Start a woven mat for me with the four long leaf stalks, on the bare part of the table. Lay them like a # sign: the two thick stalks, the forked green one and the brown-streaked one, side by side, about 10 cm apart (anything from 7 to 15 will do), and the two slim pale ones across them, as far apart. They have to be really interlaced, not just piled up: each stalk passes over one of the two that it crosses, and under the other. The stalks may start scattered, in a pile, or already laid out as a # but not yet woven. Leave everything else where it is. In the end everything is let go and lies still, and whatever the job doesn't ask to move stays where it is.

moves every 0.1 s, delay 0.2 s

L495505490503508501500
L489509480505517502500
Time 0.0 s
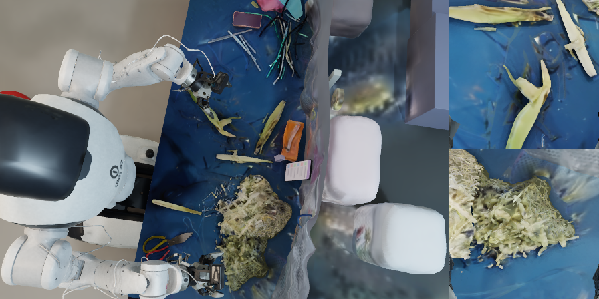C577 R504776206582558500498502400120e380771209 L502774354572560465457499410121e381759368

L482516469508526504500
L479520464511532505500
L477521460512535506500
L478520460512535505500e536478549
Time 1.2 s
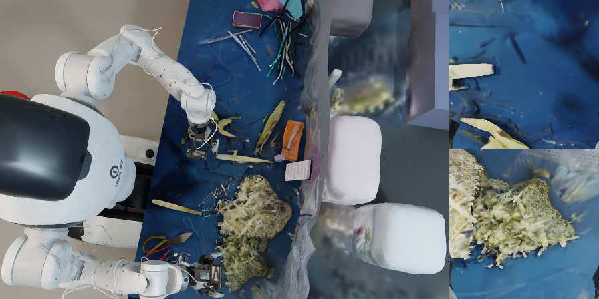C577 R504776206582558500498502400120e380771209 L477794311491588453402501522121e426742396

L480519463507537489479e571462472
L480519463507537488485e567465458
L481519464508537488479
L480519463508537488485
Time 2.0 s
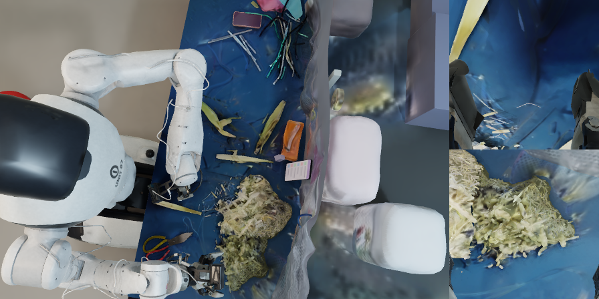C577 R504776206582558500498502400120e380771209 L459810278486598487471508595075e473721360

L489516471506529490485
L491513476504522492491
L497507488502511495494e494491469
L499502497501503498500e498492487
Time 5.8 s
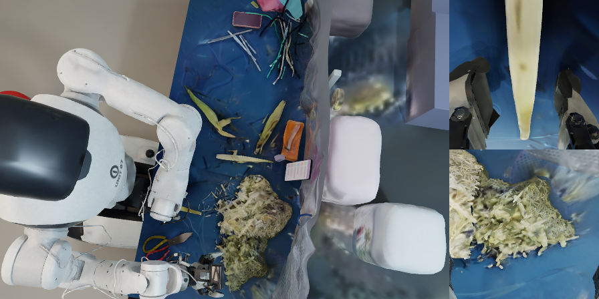C577 R504776206582558500498502400120e380771209 L453830262500600500523500597050e471708312

hold
L500499500
L499498500
L499498500500500500460
L500499500500500500460
L500499500500500500462
L500499500500500500481
L500500500500500500483
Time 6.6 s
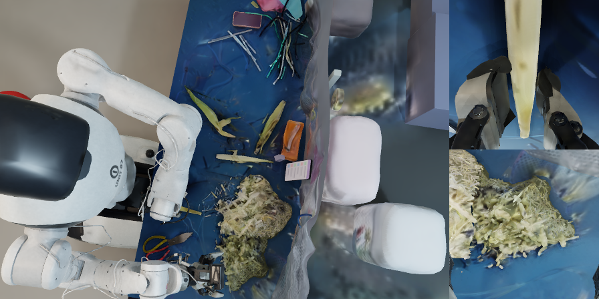C577 R504776206582558500498502400120e380771209 L453829262501600500523500597018e471708312

L500500500500500500483
L500500500500500500483
L500495500
L500491500
L500493500
L500498500
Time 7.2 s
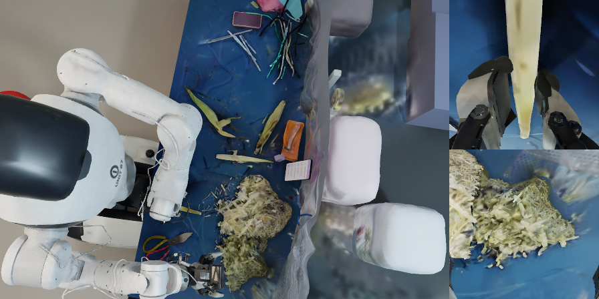C577 R504776206582558500498502400120e380771209 L453828262501600500523499597017e472707313

hold
hold
L500485500
L500471500
L511470515499498501490
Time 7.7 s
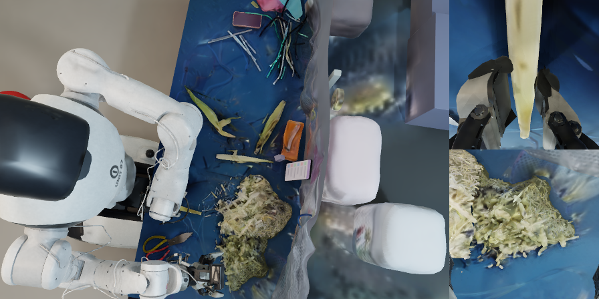C577 R504776206582558500498502400120e380771209 L453826262500600501523499597017e472705314

L519477532500497502490
L526488545501496502490
L527496549500496502490e508476533
L528500553501495502490e506478533
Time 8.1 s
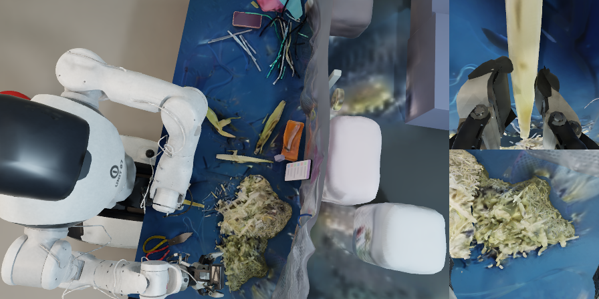C577 R504776206582558500498502400120e380771209 L457816270498600500520500598017e476696322

L529499553502495502490
L528499552501495502490
L528499552501495502490
L528499552501495503490
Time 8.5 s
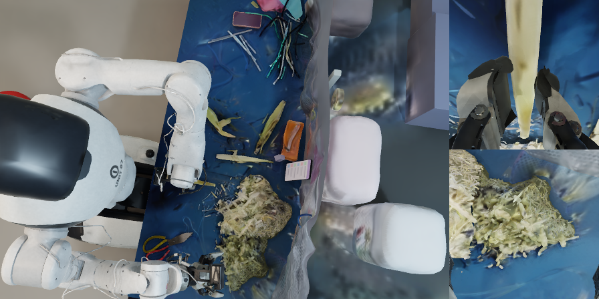C577 R504776206582558500498502400120e380771209 L468816290494600500514500599017e479688336

L528499552501495502490
L530499552501494501490e496494537
L530499552501494502490e495496536
L529500552500494503490
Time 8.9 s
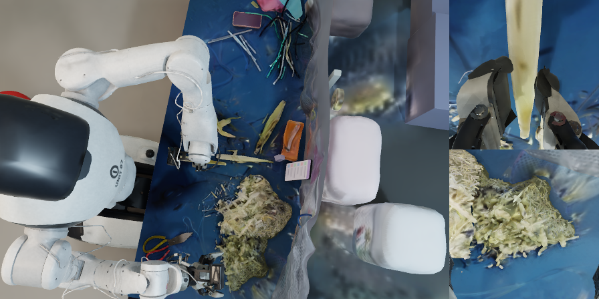C577 R504776206582558500498502400120e380771209 L479815311490600500508500600017e478683350

L530499552500495502490
L530499553501495501490
L530499552501494502490
L530500552501494502490
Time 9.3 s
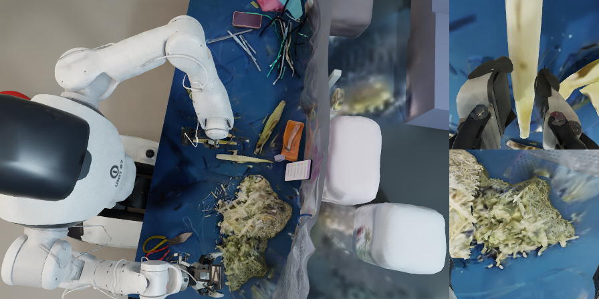C577 R504776206582558500498502400120e380771209 L489815331486599499501501600017e476682362

L531500553502495501490
L523512543502496502490
L517523533501497501490e502528507
L506528518e502529504
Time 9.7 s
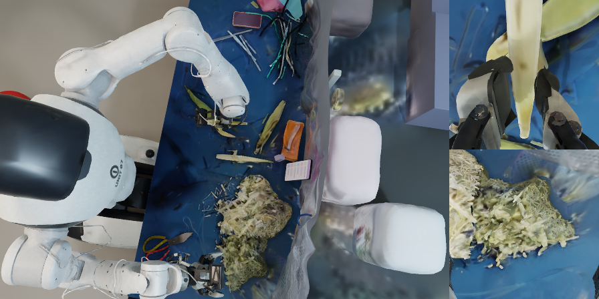C577 R504776206582558500498502400120e380771209 L501815350483599499494500600017e475684368

L501526506
L500515499500500500520
L500505500500500500520
L501500500500500500516
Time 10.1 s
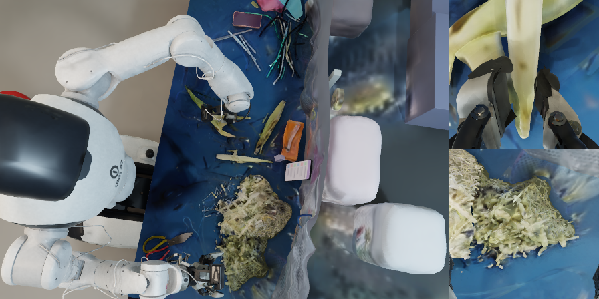C577 R504776206582558500498502400120e380771209 L504824357482598499492499600018e475693369

hold
hold
hold
hold
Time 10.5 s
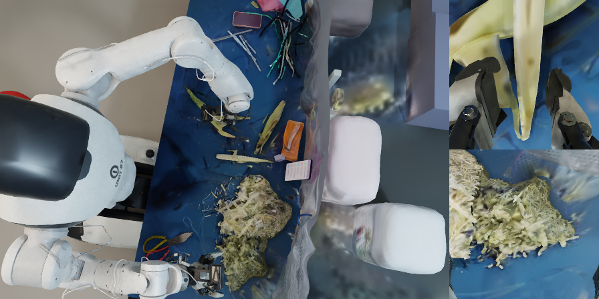C577 R504776206582558500498502400120e380771209 L504825357482598499492499600035e475693369

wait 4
L500487500
L500473500
L512469492500491498500
L522472484500482496500
L533486473500473493509
L541498468501467491509
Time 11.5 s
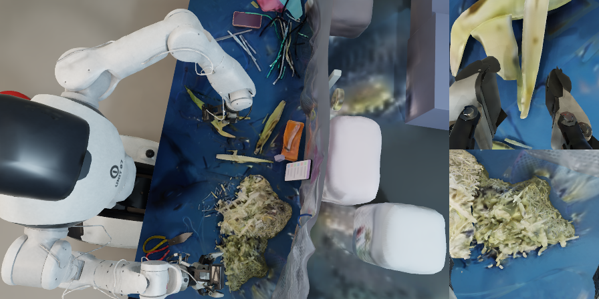C577 R504776206582558500498502400120e380771209 L506816355483599498482499598035e475688370

L542504465501466491510
L541505465501466492506
L541505465501466492509e505529488
L541505465501465492507e505530482
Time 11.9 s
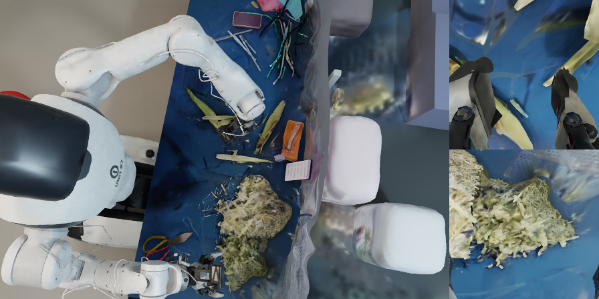C577 R504776206582558500498502400120e380771209 L523814342498600495438502578046e476692368

L533505470499471493507
L527504477500479494500
L514503490501489497500
L504501496
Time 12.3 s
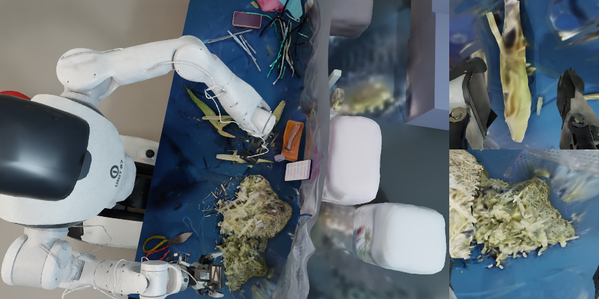C577 R504776206582558500498502400120e380771209 L538816330510599498410510543055e478702361

hold
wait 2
L500504501
L500508500
L500510499
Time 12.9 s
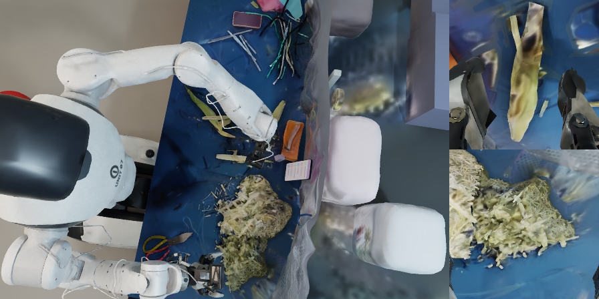C577 R504776206582558500498502400120e380771209 L541816328512599499408511537056e478704358

L500510499
L500510500
L500511500
L500508500
